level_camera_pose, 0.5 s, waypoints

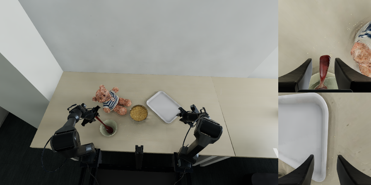R 310 1002 452, -37 84 39, 56 54 -63, 35. L -302 961 430, 22 94 26, 65 -34 68, 35. Camera 1050, 0 83 56, 100 -1 0
R577751363463584539556554437035 L424740358522594526565466568035

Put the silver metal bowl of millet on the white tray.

R577751363463584539556554437036 L426731356520595526568468565036
